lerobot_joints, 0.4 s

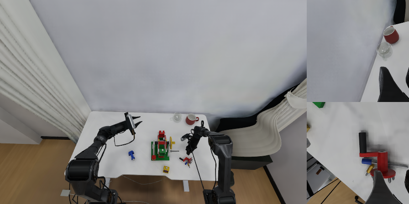R joints 3 132 -75 14 58 -44, 309 -239 83, -37 17 -91, 56 -74 -36, 31. L joints 3 93 -53 81 -52 -21, 406 141 383, 58 -77 -26, -75 -38 -54, 24. Camera -63 62 1103, 66 -1 -75, 1 -100 2
{"right_j1.pos": 3.2, "right_j2.pos": 132.3, "right_j3.pos": -74.9, "right_j4.pos": 13.9, "right_j5.pos": 57.9, "right_j6.pos": -44.0, "right_grip.pos": 31, "left_j1.pos": 2.6, "left_j2.pos": 93.1, "left_j3.pos": -53.3, "left_j4.pos": 80.9, "left_j5.pos": -51.8, "left_j6.pos": -20.7, "left_grip.pos": 24}

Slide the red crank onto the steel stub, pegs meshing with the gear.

{"right_j1.pos": 2.1, "right_j2.pos": 134.6, "right_j3.pos": -73.8, "right_j4.pos": 13.7, "right_j5.pos": 56.3, "right_j6.pos": -48.5, "right_grip.pos": 32, "left_j1.pos": 2.9, "left_j2.pos": 93.2, "left_j3.pos": -53.0, "left_j4.pos": 80.7, "left_j5.pos": -51.7, "left_j6.pos": -20.5, "left_grip.pos": 25}
